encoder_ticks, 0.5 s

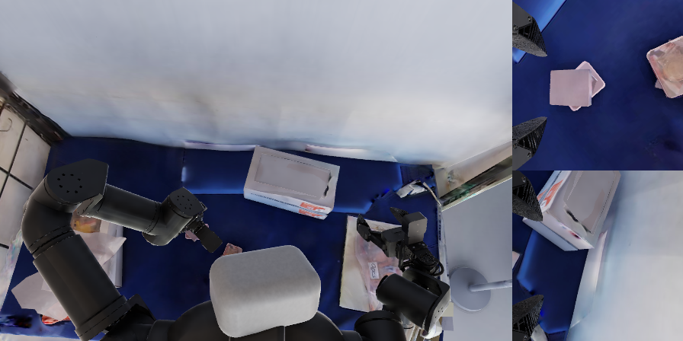R joints 19 -8 -27 -153 18 70 59, 375 -334 218, 77 22 -60, 28 -96 0, 92. L joints 66 141 30 -132 12 45 -36, 344 233 77, 12 13 -98, -74 67 0, 78. Camera 66 7 1240, 38 1 -93, 5 -100 1
2264,1957,1742,311,2251,2850,2725,92,2799,3649,2387,541,2188,2560,1643,78

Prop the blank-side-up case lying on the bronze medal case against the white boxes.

2264,1957,1742,311,2251,2850,2725,92,2827,3660,2388,560,2183,2559,1654,78
